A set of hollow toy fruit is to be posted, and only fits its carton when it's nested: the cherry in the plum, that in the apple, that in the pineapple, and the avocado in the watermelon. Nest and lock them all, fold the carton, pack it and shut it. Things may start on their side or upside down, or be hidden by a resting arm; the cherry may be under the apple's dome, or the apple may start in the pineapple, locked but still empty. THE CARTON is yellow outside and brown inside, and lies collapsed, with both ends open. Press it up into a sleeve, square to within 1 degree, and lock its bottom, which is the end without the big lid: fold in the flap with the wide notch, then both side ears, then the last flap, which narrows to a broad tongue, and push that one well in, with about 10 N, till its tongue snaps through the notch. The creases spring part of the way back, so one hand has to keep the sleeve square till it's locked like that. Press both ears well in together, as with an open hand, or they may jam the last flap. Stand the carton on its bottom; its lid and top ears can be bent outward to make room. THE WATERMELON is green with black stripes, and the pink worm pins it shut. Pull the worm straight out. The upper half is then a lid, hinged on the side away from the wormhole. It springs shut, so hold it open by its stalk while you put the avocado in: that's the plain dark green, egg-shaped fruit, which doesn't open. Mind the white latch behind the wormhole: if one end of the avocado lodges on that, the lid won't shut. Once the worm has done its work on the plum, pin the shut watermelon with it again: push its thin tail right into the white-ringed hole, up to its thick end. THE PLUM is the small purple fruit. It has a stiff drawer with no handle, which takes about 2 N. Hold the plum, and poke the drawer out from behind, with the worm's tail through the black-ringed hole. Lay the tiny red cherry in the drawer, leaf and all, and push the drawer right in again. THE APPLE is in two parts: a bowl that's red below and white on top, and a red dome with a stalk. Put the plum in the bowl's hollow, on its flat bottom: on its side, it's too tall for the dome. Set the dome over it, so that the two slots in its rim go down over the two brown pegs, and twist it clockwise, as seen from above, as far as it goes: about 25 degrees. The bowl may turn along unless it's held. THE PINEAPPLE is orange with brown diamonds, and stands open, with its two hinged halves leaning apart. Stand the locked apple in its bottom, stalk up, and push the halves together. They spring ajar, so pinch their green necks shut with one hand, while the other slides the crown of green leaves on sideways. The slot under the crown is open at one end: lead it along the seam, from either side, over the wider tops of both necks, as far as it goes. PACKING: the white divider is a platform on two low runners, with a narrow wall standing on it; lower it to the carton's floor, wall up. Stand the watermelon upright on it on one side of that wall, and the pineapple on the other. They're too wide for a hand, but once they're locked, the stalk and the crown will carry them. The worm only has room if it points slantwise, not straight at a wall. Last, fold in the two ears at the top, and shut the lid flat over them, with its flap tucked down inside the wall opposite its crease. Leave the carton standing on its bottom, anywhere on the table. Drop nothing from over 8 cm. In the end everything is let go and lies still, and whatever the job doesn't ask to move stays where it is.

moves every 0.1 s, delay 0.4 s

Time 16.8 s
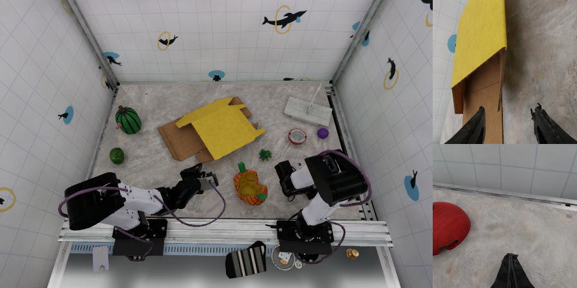C559 R608728342590533528528505404000 L482719353534544583527580446039

R502497497496500497500
R501499498497500498500
R501500498
hold
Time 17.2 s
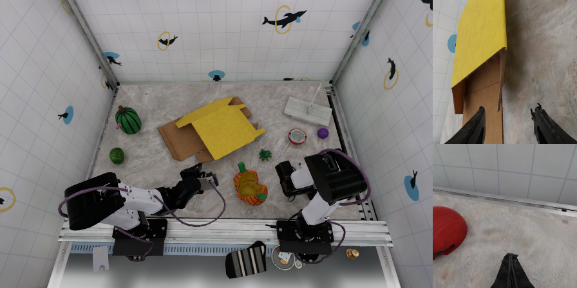C559 R609727341592529526527502404000 L482719353534544583527580446039

hold
hold
R499486501
R499473501
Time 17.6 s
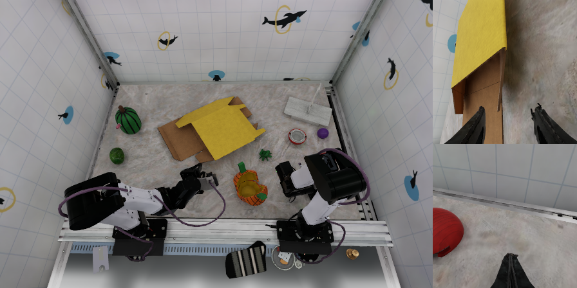C559 R609726340593527526527499404000 L482719353534544583527580446039

R493465505500497502514
R487465507498495503506
R479477508491488505505
R473488509487483507500
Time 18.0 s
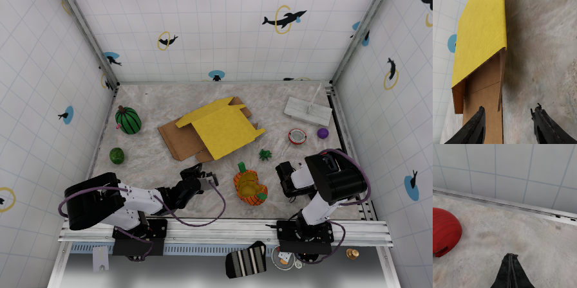C559 R610725340593527525527497404000 L482719353534544583527580446039

R468497511486480510509
R464502514485479511506
R460504518484478512509
R459505519484478513506
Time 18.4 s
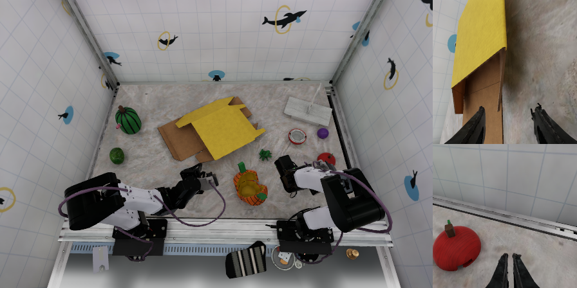C559 R606714343590529532533498406007 L482719353534544583527580446039

R457504519485477514509
R456504520486476514506
R454503520486475514510
R453503521486475515507
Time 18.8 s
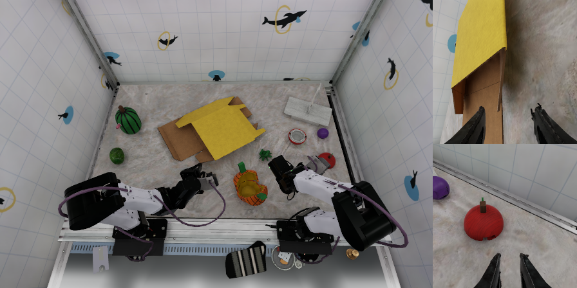C559 R596713347580540545553489416018 L482719353534544583527580446039

R450501524488475516510
R448500525489474517506
R446499525490473517509
R444498526490473518506
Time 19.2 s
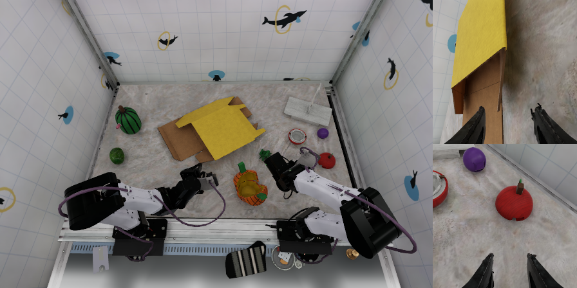C559 R587714351566554553570481431030 L482719353534544583527580446039

R442497527490473518509
R441497528490473518507
R453497522494479516500
R456496520496480516507
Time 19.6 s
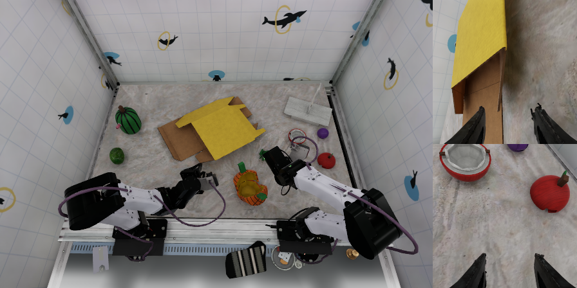C559 R577715355549568555584478450042 L482719353534544583527580446039

R458495520497482516506
R457493522497483516500
R463492521500487514500
R466491519501488514506
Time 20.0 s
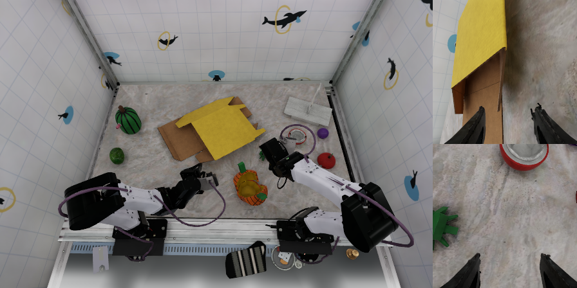C559 R566716360531579553594481472051 L482719353534544583527580446039

R468491518501489513506
R468490519501489513500
R469489519502490513500
R470490517502491512500
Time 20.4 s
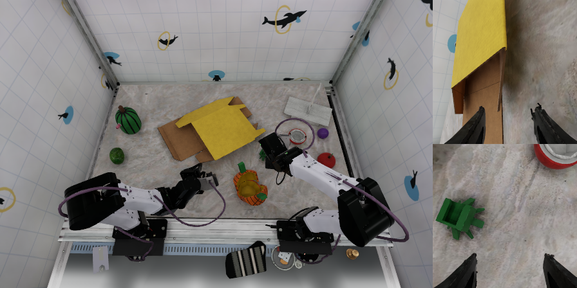C559 R560717362521585549598485485057 L482719353534544583527580446039

R471490516502491512500
R471490517502491512500
R473489516502492512500
R476489514503494511500
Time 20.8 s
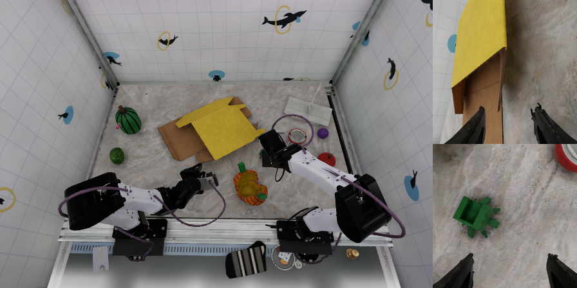C559 R556717363514587547599488492061 L482719353534544583527580446039

R478490513504496510500
R480490512504496509500
R481490512504497509500
R481490512504497509500
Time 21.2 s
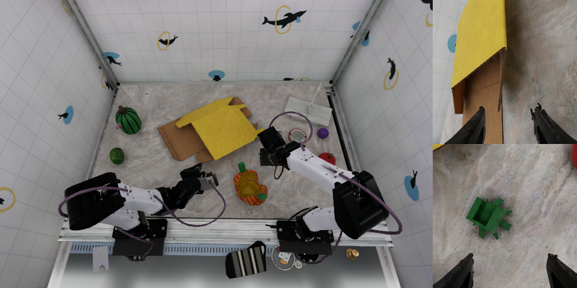C559 R554717365509589545600491497061 L482719353534544583527580446039

R481490512504497510500
R483491511504497509500
R487494508504498506500
R492496506503499504500
R496497503
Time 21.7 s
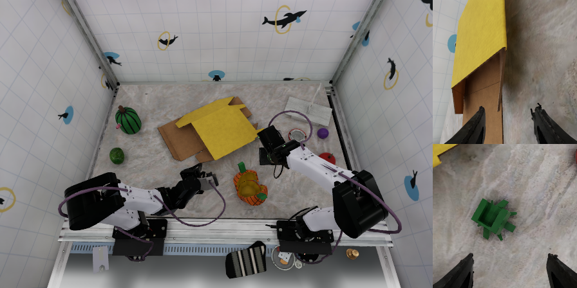C559 R552716365507589545600493499061 L482719353534544583527580446039

R499498502
hold
hold
hold
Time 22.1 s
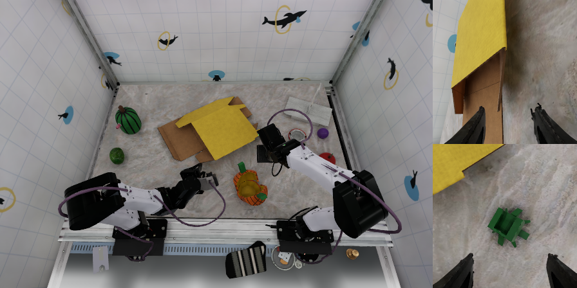C559 R549715367501588548600499500061 L482719353534544583527580446039

hold
R502501500505494502500
R504503501509489504500
R506505500512484507500
R506506500514481507500
R501504503516478508500
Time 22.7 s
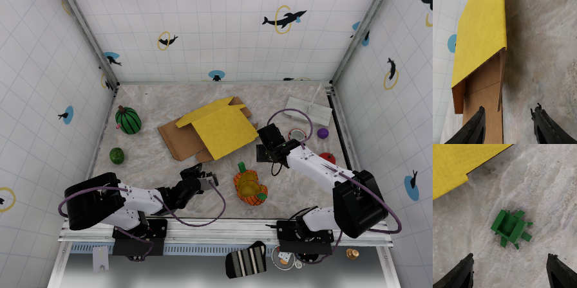C559 R548715368500588548600500501061 L482719353534544583527580446039

R498503504517477509500
R496501505518476509500
R495499505518475510500
R493497504519474510500
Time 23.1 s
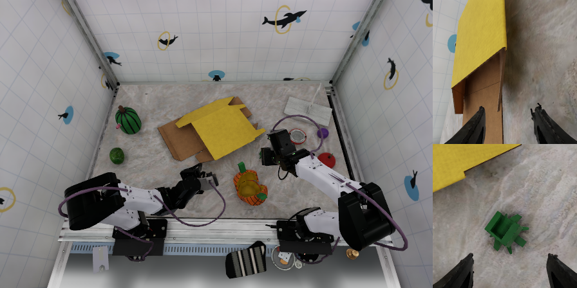C559 R552717368489582556599505513061 L482719353534544583527580446039

R493496503520474510500
R491497501520473510500
R491500500520473509500
R491500498520473509500
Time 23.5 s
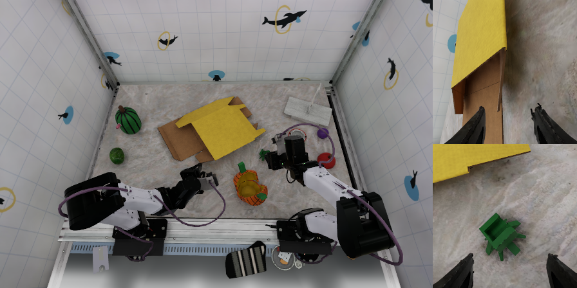C559 R555720369472573563595511530061 L482719353534544583527580446039

R491498497520473510500
R492496496521473510500
R492495495522472510500
R492495493522472510500
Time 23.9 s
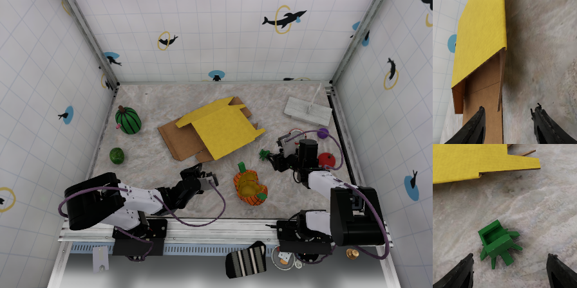C559 R556721371454560566586513549061 L482719353534544583527580446039

R492494492522472510500
R493488500524476509505
R494485505525479507505
R494486503520485505500
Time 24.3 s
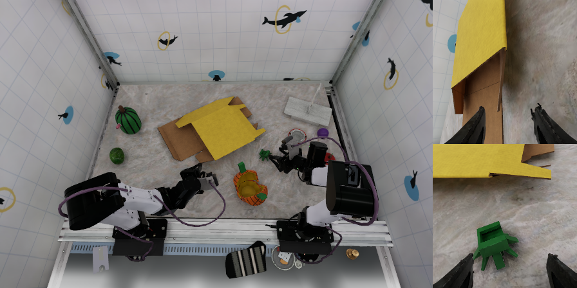C559 R557724372436545562574512567061 L482719353534544583527580446039

R492491497513489504500
R491496493507492503500
R490502491502493503500
R489506490499494503500
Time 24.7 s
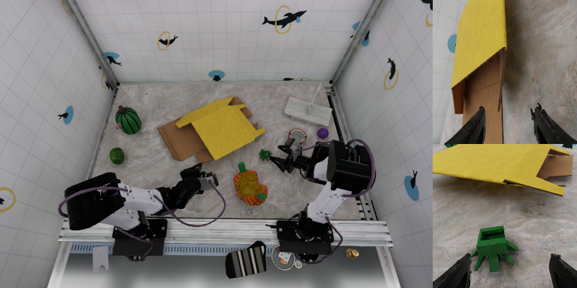C559 R557724374423530556559504580065 L482719353534544583527580446039

R490507491497495504500
R488508490497495504500
R489506491497495504500
R491503491497496503500
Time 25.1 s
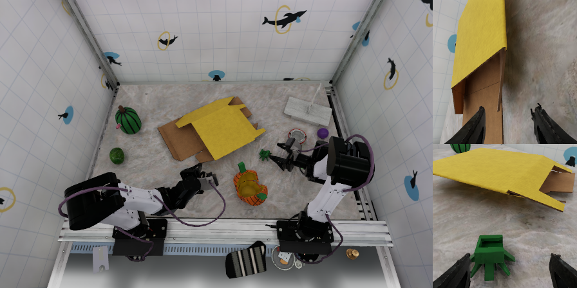C559 R557722375420525554555497583065 L482719353534544583527580446039

R493501491497497503500
R494501491497497504500
R494501492497497504500
R494501491497497503500
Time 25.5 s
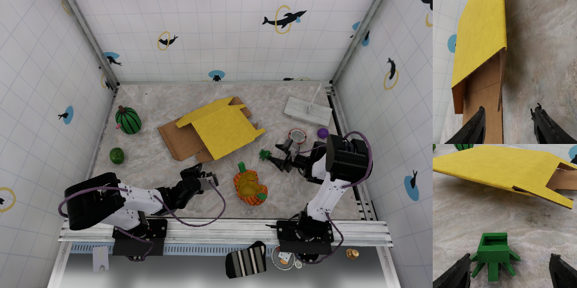C559 R555724374419525553554498584065 L482719353534544583527580446039

R494502491497497503500
R496503492497498503500
R497503493497499502500
R498503495
R499501497
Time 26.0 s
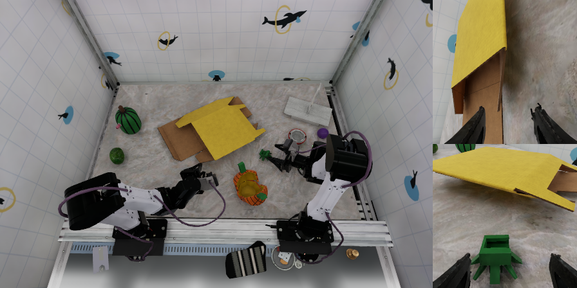C559 R555724374418524552553498585065 L482719353534544583527580446039

R500501499
hold
hold
hold
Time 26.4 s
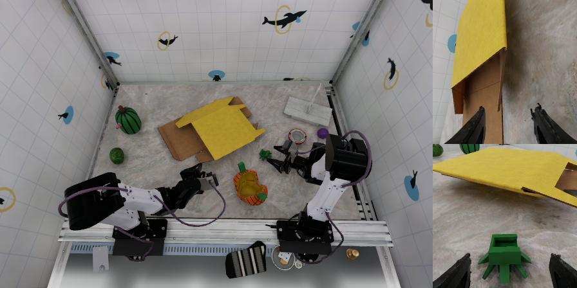C559 R554724372417523550552501586065 L482719353534544583527580446039

R498499504
R495499508502502499500
R492500509
R492502510
R494502511501504499496
R496503512501504499495
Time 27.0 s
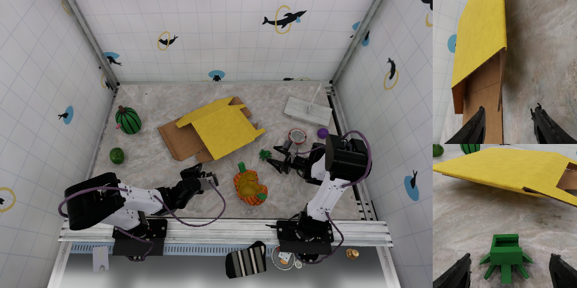C559 R553724372416523549551501586066 L482719353534544583527580446039

R498502511501504498500
R498502510501504498500
R498502509501503498500
R497504508500502498500
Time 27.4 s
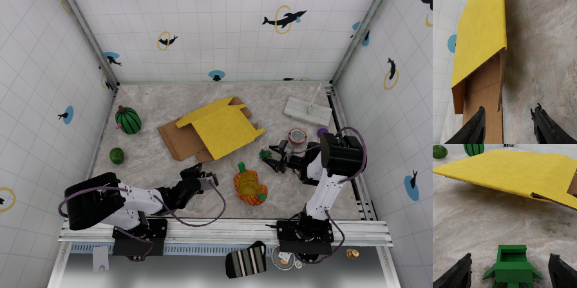C559 R549725373415522548549501587063 L482719353534544583527580446039

R498504508500503498500
R501502509501503498500
R503501510501504498500
R504500510502504498500
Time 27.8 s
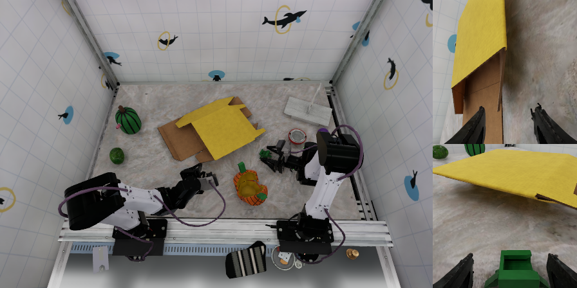C559 R547726373415522547549502587061 L482719353534544583527580446039

R504500510502504498500
R504501510502504498500
R503501508501503498500
R502500507
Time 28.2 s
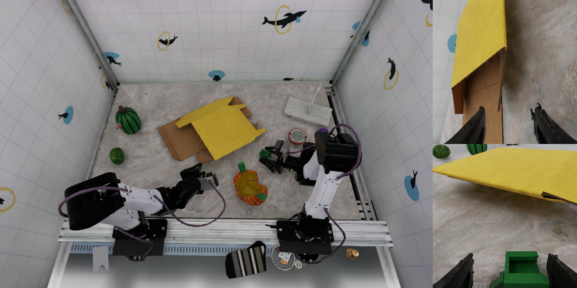C559 R546726373414522546548503588061 L482719353534544583527580446039

R502499505
R501499502
hold
hold
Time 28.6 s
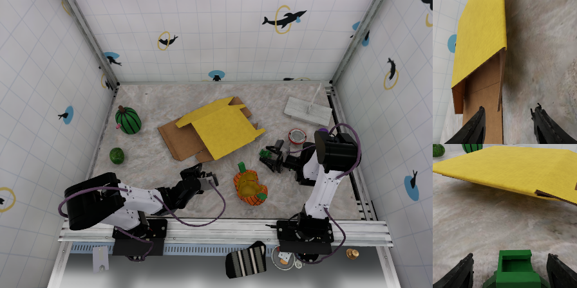C559 R546727374416523549550502586061 L482719353534544583527580446039

hold
R500500499500500500495
R500499499500500500495
R500499500500500500490
R500499500500500500490
R500499500500500500490
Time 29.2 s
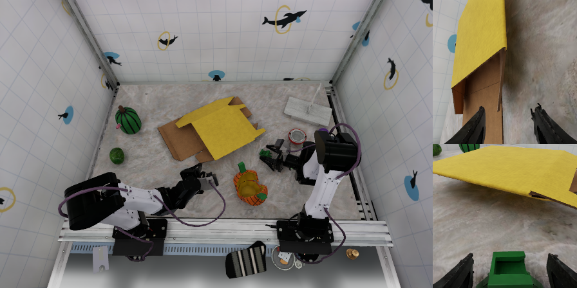C559 R547727375416523549551501586060 L482719353534544583527580446039

R500499500500500500491
R500499500501500500494
hold
hold
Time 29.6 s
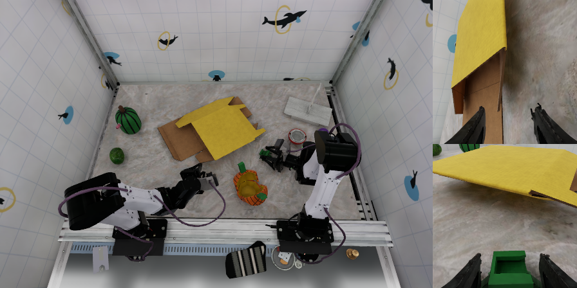C559 R547727375416523549551502586048 L482719353534544583527580446039

hold
hold
R500498500501500500495
R500499500501500500495
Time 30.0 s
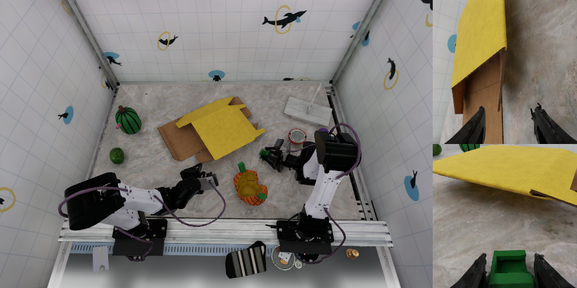C559 R547727375416524549551502586040 L482719353534544583527580446039

R500499500501500500490
R500499500500500500490
R500500499499500500490
R500501499499500500491
R500501499499500500495
R500501499499500500495
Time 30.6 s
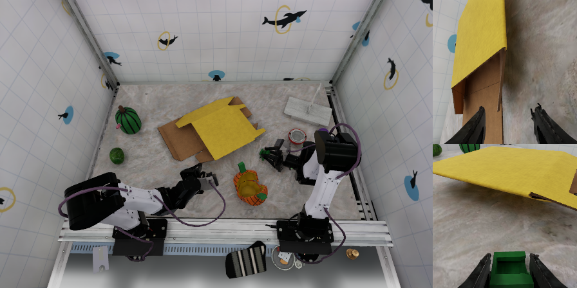C559 R547726375416523549551501586032 L482719353534544583527580446039

R500505497495500500495
R499509494492500501505
R499501494492500501500
R499492495493500500500
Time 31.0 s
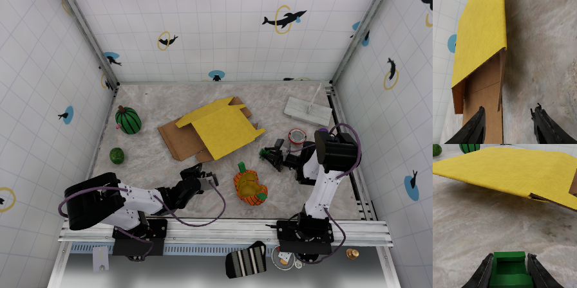C559 R547726375416523550551500586029 L482719353534544583527580446039

R500479498498500500500
R500471501503500500500
R500482500
R499495499
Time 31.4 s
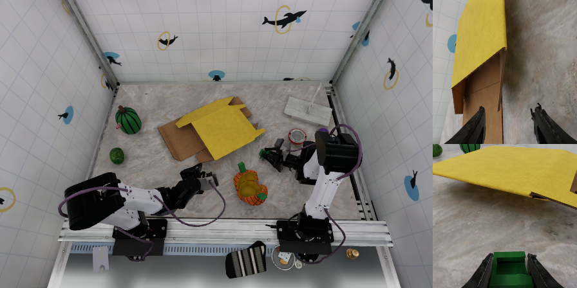C559 R547726375416524549551503586029 L482719353534544583527580446039

R499504498497499500500
R499504498
R500503499
hold
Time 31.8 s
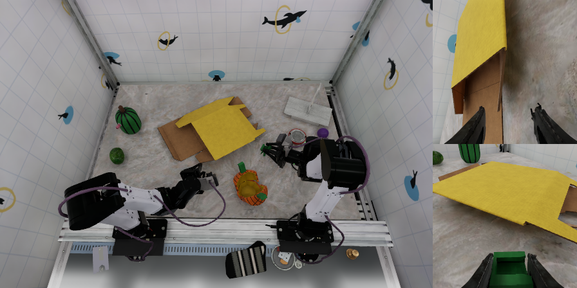C559 R547717376416522550551499586029 L482719353534544583527580446039

hold
hold
hold
R500499502
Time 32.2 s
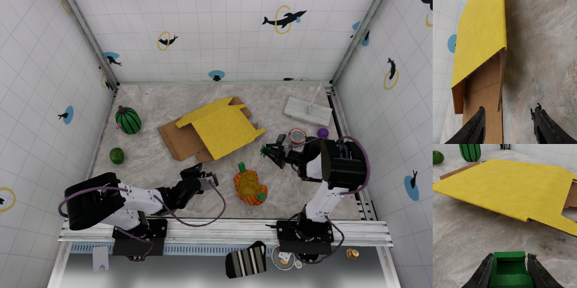C559 R547718375416524549551502586029 L482719353534544583527580446039

hold
hold
hold
hold
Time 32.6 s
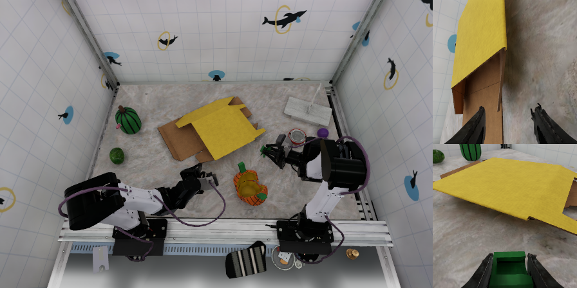C559 R547718375416524549551501586029 L482719353534544583527580446039

hold
R507502494495500494500
R514503489491500487500
R520502483488500481500
R524507479486501477500
R525519472480502475500
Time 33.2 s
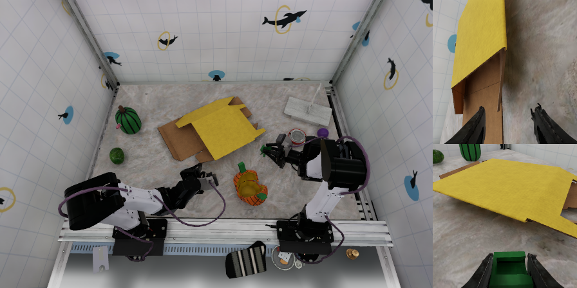C559 R547718375416524549551501586029 L482719353534544583527580446039

R525525467476502475500
R526523466477501474500
R527519467478501474500
R527516467479501474500
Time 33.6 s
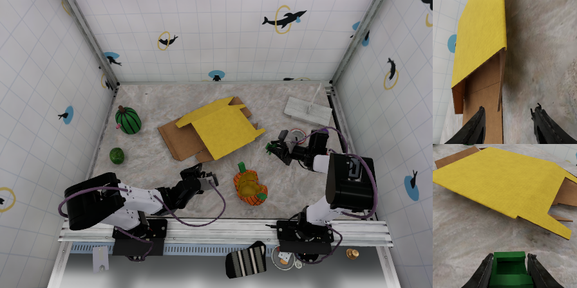C559 R551713375420535549550494586029 L482719353534544583527580446039

R528513467480501474500
R530511468481501473500
R530509469481501473500
R530509469481501473500
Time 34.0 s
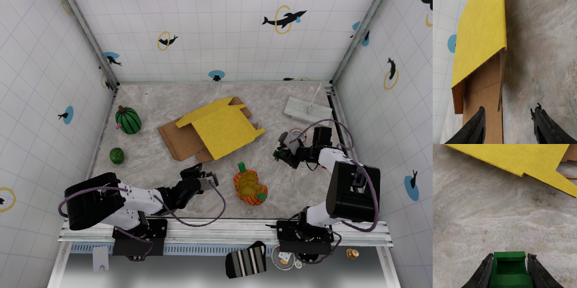C559 R559717369434563540550497586029 L482719353534544583527580446039

R531508469481501473500
R530507468481501473500
R530505469482501473500
R531503469482501472500
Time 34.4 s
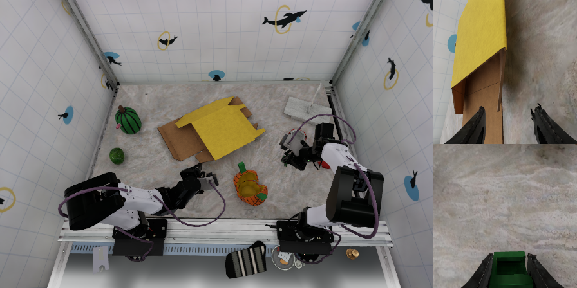C559 R566719364449580532550497586029 L482719353534544583527580446039

R532502469482501472500
R533502469482501472500
R534502468482502472500
R534503468481503472500
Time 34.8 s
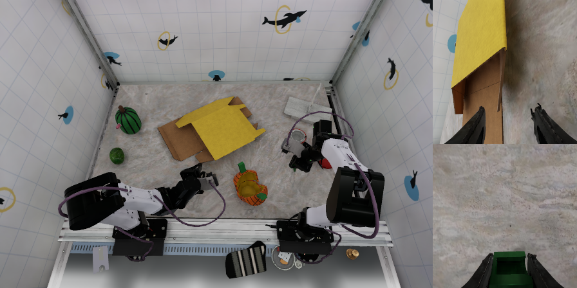C559 R574721358473595518550498586029 L482719353534544583527580446039

R535503468480503471500
R535502468480503471500
R536500468481503470500
R536498469481503470500
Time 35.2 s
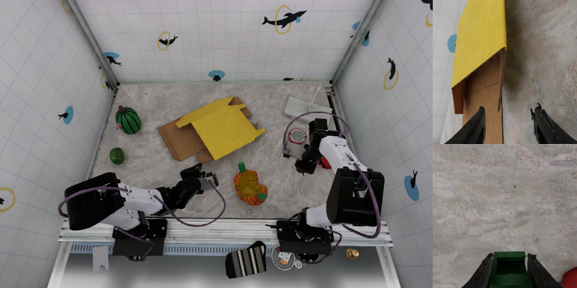C559 R581721353495600506548497588029 L482719353534544583527580446039

R536496469481503469500
R536496469481503469500
R536494469482502469500
R533499475486502472500
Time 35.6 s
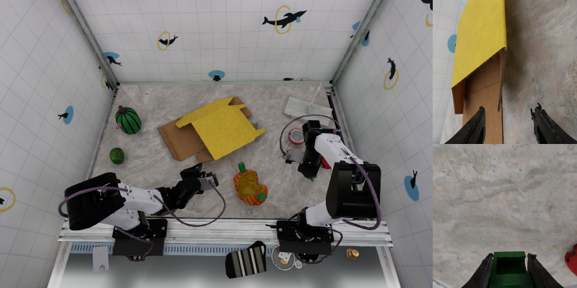C559 R588723347518598492548498588029 L482719353534544583527580446039

R528503479489501476500
R521504481491501482500
R516506483493500487500
R512506486494500490500
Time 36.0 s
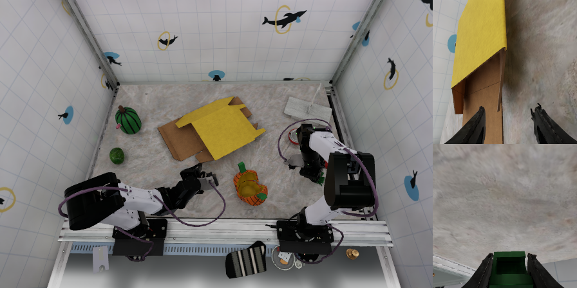C559 R596724343539590479550498587029 L482719353534544583527580446039

R510507485493500491500
R510506485493500492500
R509505485494499492500
R509505486495499492500
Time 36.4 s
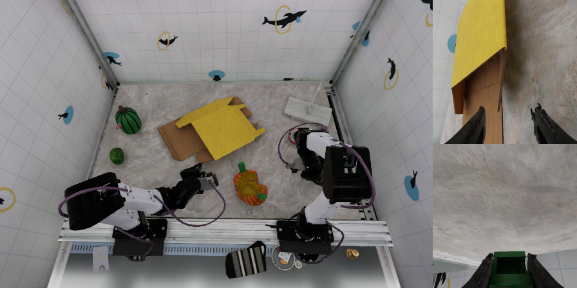C559 R600726341548584475551497586029 L482719353534544583527580446039

R509506484494499492500
R508506483492499493500
R508503483493499493500
R508500485493499493500
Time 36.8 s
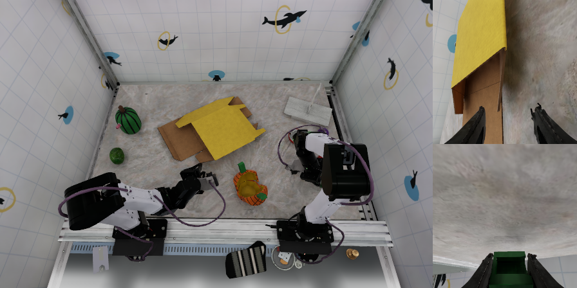C559 R600729340549583474551497586029 L482719353534544583527580446039

R508499485494499493500
R508498485494499493500
R508498485494499493500
R508498485493499493500
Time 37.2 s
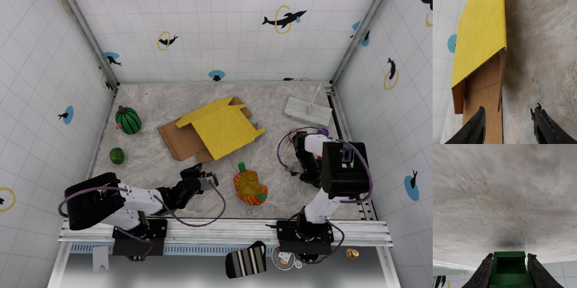C559 R600731340549583473551498586029 L482719353534544583527580446039

R507497487494499494500
R505497490495500495500
R503497492496500497500
R502497494497500498500
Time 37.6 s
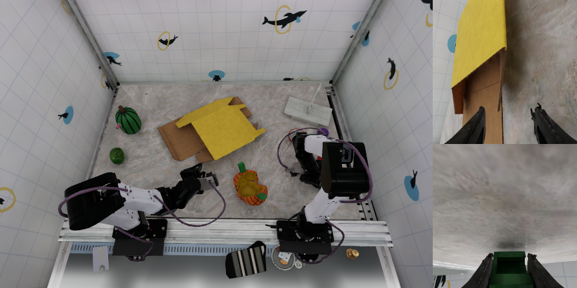C559 R601731339550582473551498586029 L482719353534544583527580446039

R501498495
R500499497
hold
hold
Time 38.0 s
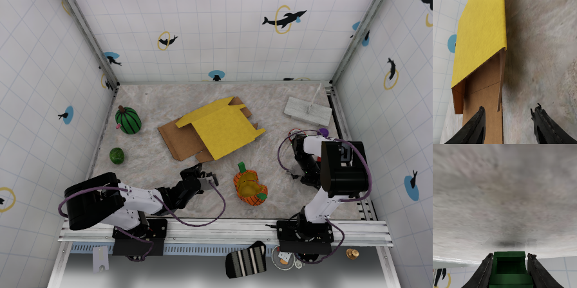C559 R602731337554579471550498587029 L482719353534544583527580446039

hold
hold
hold
R499500501500500501514
